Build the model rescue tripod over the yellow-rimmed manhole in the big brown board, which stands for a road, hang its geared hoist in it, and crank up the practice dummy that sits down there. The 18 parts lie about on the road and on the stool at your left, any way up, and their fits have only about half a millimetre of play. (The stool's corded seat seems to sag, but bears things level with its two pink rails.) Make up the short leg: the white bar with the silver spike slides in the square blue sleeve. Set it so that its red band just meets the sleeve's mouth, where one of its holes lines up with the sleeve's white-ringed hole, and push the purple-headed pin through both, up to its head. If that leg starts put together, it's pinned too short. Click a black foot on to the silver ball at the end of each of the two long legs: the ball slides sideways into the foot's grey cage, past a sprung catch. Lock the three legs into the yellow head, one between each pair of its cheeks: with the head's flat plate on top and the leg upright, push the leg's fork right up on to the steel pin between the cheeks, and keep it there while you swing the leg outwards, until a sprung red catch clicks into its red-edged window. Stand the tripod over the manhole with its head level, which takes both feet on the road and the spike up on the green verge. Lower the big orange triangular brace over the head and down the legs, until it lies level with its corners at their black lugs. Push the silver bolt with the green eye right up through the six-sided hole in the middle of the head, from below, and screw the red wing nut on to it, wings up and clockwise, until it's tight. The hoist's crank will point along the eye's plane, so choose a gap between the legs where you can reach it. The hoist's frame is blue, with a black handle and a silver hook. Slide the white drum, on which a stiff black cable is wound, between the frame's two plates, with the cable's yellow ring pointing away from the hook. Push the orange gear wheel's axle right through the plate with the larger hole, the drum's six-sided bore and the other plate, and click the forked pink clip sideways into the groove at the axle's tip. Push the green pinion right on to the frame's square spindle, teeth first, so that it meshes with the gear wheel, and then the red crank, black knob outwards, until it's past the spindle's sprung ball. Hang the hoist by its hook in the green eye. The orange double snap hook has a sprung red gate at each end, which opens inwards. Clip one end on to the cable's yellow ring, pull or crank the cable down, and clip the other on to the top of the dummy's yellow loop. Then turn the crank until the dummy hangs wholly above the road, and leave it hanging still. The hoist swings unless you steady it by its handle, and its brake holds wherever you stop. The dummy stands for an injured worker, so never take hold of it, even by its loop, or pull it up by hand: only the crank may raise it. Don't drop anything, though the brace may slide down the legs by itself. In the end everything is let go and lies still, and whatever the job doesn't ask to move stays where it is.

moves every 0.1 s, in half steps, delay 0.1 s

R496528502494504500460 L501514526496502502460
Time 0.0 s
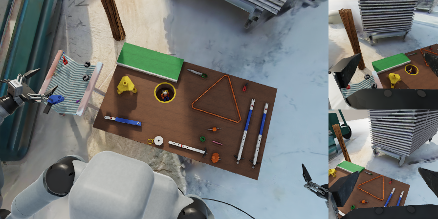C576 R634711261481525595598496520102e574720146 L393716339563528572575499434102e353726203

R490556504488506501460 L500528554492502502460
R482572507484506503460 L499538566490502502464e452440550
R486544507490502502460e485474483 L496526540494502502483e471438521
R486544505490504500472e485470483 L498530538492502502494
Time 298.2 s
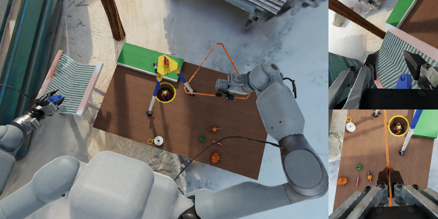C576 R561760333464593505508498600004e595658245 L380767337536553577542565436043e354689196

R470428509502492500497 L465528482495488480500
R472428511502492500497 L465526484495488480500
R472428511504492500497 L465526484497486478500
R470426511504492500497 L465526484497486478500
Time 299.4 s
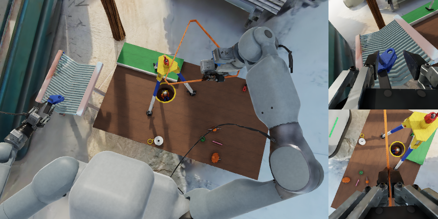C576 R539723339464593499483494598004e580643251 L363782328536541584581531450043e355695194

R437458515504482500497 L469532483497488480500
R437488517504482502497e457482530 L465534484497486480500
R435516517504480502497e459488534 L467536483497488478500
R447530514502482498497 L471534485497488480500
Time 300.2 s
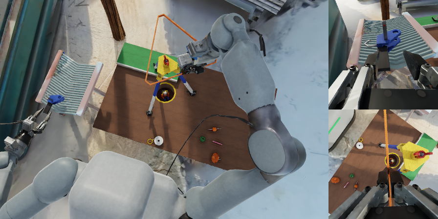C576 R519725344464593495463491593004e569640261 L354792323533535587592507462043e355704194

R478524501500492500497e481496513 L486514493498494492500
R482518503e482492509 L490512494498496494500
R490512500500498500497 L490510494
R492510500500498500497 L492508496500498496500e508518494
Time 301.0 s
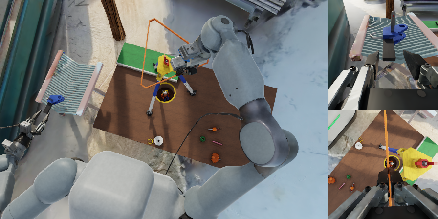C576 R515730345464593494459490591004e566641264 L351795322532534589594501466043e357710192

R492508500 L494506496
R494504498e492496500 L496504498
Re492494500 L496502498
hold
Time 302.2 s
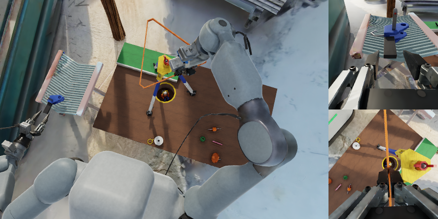C576 R514737345464593494458490590004e566642266 L350796321531534589594500467043e357710192

R502564496
R502568498500498502497
R502564494e519532517
R502564494e521536517
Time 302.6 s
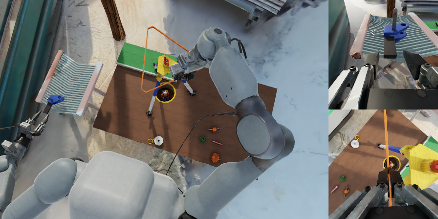C576 R515748344463593493457490590004e567646269 L350796321531534589594500467043e357710192

R498566500
R498560496498500502497
R500560496
R500568498
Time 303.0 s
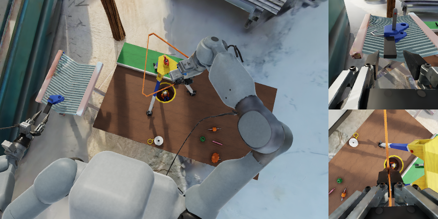C576 R514759345462592494457489590004e570652273 L350796321531534589594500467043e357710192

R500562496e515540519
R500564494e517544519
R496566500
R498560498
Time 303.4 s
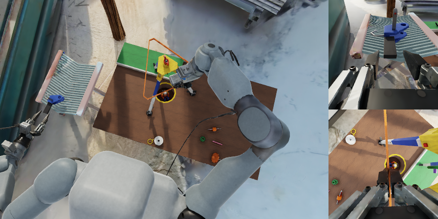C576 R514772345462592493457489590004e572659276 L350796321531534589594500467043e357710192

R500562498
R500568500
R502562498e511546518
R502560500e513550515
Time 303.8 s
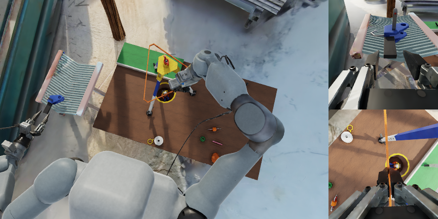C576 R514785344463593492456490589004e572666280 L350796321531534589594500467043e357710192

R500564504
R500558502
R502560500
R502568504
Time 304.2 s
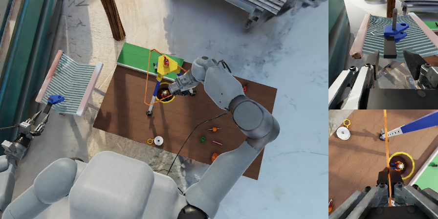C576 R514796345462592493457489590004e573674283 L350796321531534589594500467043e357710192

R502562500e505554514
R502562500e507556512
R498566506
R502560504
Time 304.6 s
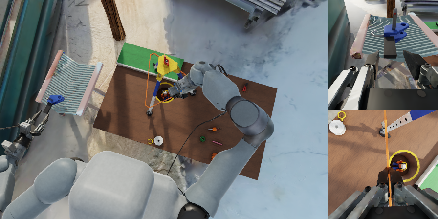C576 R514810345462592493457489590004e573683286 L350796321531534589594500467043e357710192

R502560500
R504560504
R502560500e502558506
R502536502e508544500
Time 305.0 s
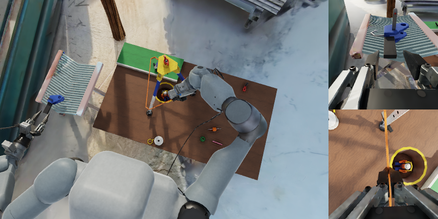C576 R514821344463592492456490589004e572691288 L350796321531534589594500467043e357710192

R500526504
R502526506
R502530504
R502524502
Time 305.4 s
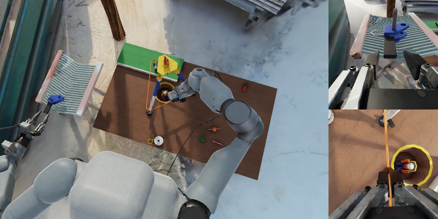C576 R513827344462592493457489590004e572697289 L350796321531534589594500467043e357710192

R504520502
R504518502
R502516502e502522498
R502516502e502522498
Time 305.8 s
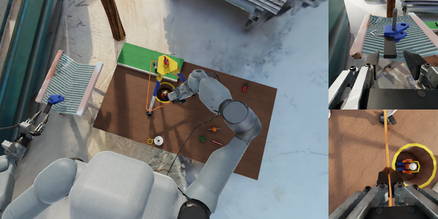C576 R514830344462592493456489589004e571700289 L350796321531534589594500467043e357710192

R502514502
R504512504
R502506504
R500502504
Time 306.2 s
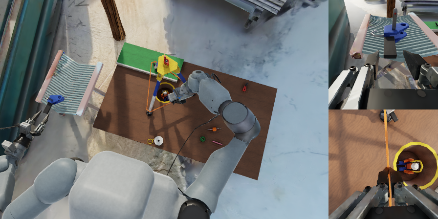C576 R514832344462592493457490590004e572702289 L350796321531534589594500467043e357710192

hold
hold
R502502502500500500520
R502502502500500500520
R500500502500500500517
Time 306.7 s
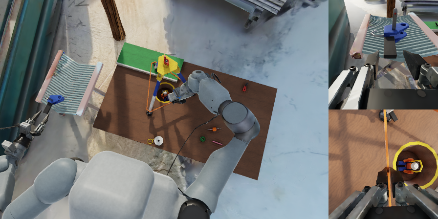C576 R514832345462592493457489590019e571702289 L350796321531534589594500467043e357710192

R500500500500500500506
hold
hold
hold
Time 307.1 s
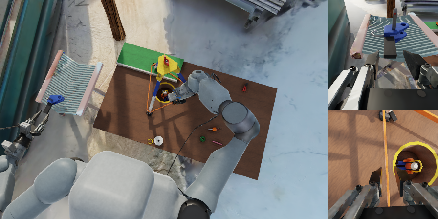C576 R514831344462592493457490590023e573700288 L350796321531534589594500467043e357710192

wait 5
R514474495
R528446491
R530440493
R523458469
R521474441
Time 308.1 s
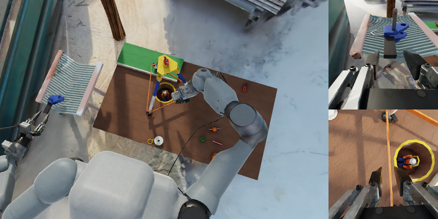C576 R519822342462592493457489590023e578695284 L350796321531534589594500467043e357710192

R523480433
R511488427498496500540
R501494424498492498540
R499498426498490498539
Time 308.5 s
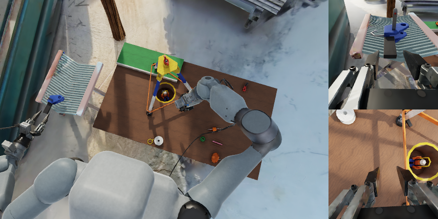C576 R522820327463593492454490588057e584690278 L350796321531534589594500467043e357710192

R481508435498486498521e511500487
R467520439496482496509e498512504
R455522440496482496500
R453524444496480496500 Le506508496
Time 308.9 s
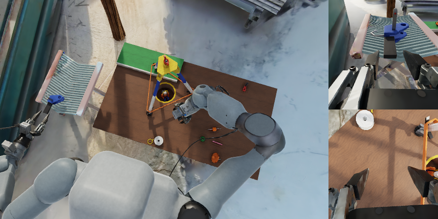C576 R517823316467593486444493583071e584690278 L351796321532534589594500466043e357711192

R453526444496480496500 Le506508496
R456530446496480496500
R458530446498480496500
R458528446498480496500
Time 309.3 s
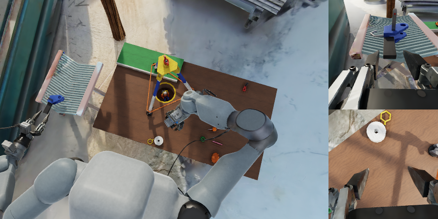C576 R509828308472594481434495575071e580692283 L351796321532534589594500466043e358711191

R460526448496482496500
R474516465498488498500
R481514473498490498500e492520506
R483514475498492496500e492524506
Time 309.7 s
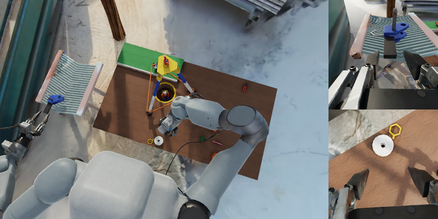C576 R503832300476594477427498568071e575696287 L350796321531534589594500467043e358711191

R475514473498492498500
R479510479500492500500
R485508483500494500500
R489506486498496498500
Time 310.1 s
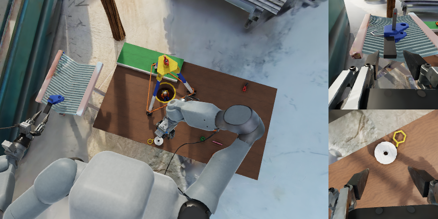C576 R499834296478594475424499564071e573698288 L350796321531534589594500467043e358711191

R491506488498496498500
R494506490
R496506494500496500500e502514498
R494506492e502514498
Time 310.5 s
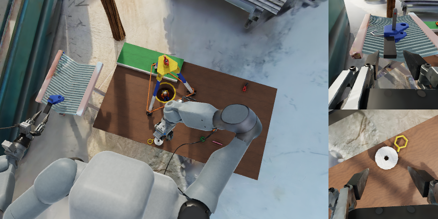C576 R498835294479594474422500562071e572699289 L350796321531534589594500467043e358711191

R492504492500498500500
R496502496
R496500496
hold
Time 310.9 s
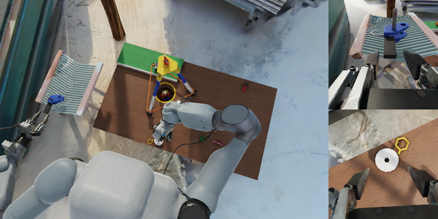C576 R498836294480594474421500562071e572701289 L350796321531534589594500467043e358711191

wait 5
R500504498 L500502504
R498508498 L500502508
R498510496498498500500 L501504512
R500510498 L502504510
R504512500 L502506510
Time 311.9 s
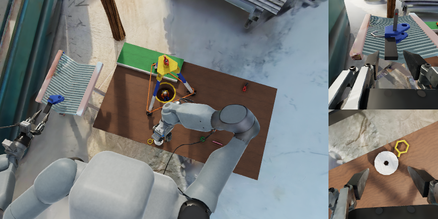C576 R496837293479594473421500561071e571702289 L351796323531534589594500467043e357712192

R504512498 L502506510
R502512498 L502506510500502500500
R500510498498500500500 L502504508
R502510498 L502504510
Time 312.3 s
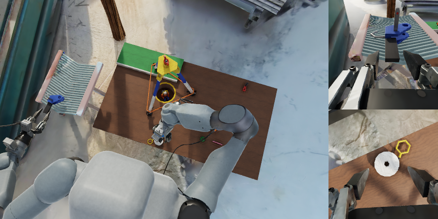C576 R496839292479594473421500561071e570703290 L351797324532534589594500466043e356713193

R502512498 L504506510
R502512498 L504506510
R502510500 L502506508
R502510500 L502504510
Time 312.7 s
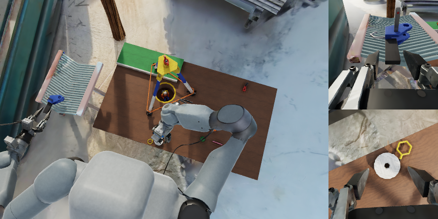C576 R496841291479594472421500561071e570705290 L351797326532534589594500466043e356714195

R502512500 L504504510
R502514498 L504506510
R502512500 L504504510
R502510500 L504504510
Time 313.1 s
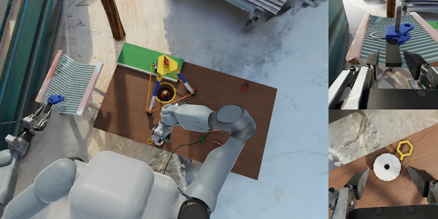C576 R495843291479594472421500561071e569706290 L352798328532534589594500466043e355715196

R502512500 L504504510
R502512498 L504506510
R502512498 L504504510
R502512500 L504506508
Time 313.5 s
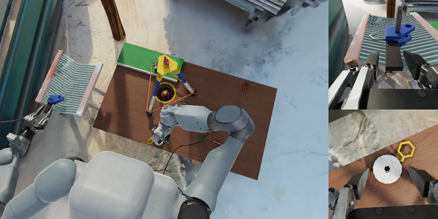C576 R495845290479594472421500561071e568708290 L353799330532534589594501466043e354716197

R504512500 L504506510
R504512500 L504506510
R502512500 L502504510
R502508502500500500460 L502504504500500500460
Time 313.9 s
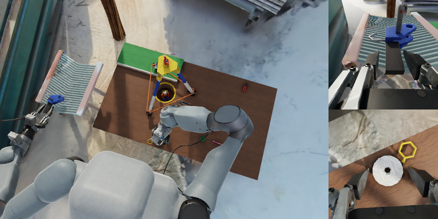C576 R494846290479594472421500561067e568709291 L353799332532534589594500466037e354717198

R504504502500500500460 L500502502500500500460
R504502502500500500460 L500502500500500500468
R504502502500500500460 L500500500500500500477
R504502502500502500460 L500500500500500500477
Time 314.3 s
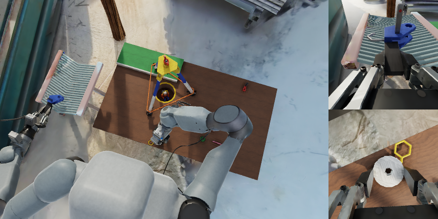C576 R494846290479594472420500560051e568709291 L353800332532534589594500466024e354717198

R504502502500502500460 L500500500500500500477
R506502502
R506502502
R506502502
R506502502
R506502502
R504502500
hold
hold
hold
hold
R500500500
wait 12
R500460500500496500490 L514464497500504500490
R500418500500492500490 L528430497500508500490
